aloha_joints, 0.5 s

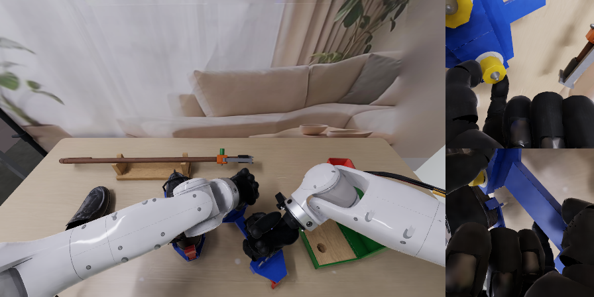R joints -43 -40 15 -90 -136 -29 -65, 342 -88 76, 17 10 -98, 45 -89 -1, 25, tips -10 -130 202, 8 -165 202, -4 -124 119, -5 -129 104, 21 -117 96. L joints 48 -68 -15 -91 72 -1 -31, 448 -71 88, -7 -9 -99, 81 -59 0, 17, tips -14 142 202, 9 159 186, -4 128 108, 4 136 94, 15 128 80. Camera 161 -10 622, 70 1 -72, 0 -100 -1
[0.831, -1.180, -0.268, -1.581, 1.264, -0.013, -0.535, 0.19, -0.014, 0.142, 0.202, 0.009, 0.159, 0.186, -0.004, 0.128, 0.108, 0.004, 0.136, 0.094, 0.015, 0.128, 0.080, -0.751, -0.700, 0.258, -1.579, -2.372, -0.507, -1.137, 0.29, -0.010, -0.130, 0.202, 0.008, -0.165, 0.202, -0.004, -0.124, 0.119, -0.005, -0.129, 0.104, 0.021, -0.117, 0.096]

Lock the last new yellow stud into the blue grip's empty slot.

[0.881, -1.252, -0.274, -1.598, 1.341, 0.202, -0.722, 0.25, -0.013, 0.142, 0.202, 0.008, 0.160, 0.187, -0.004, 0.128, 0.108, 0.004, 0.136, 0.094, 0.015, 0.128, 0.080, -0.751, -0.699, 0.258, -1.579, -2.372, -0.507, -1.137, 0.00, -0.011, -0.131, 0.202, 0.008, -0.165, 0.202, -0.004, -0.123, 0.120, -0.005, -0.129, 0.104, 0.021, -0.117, 0.096]
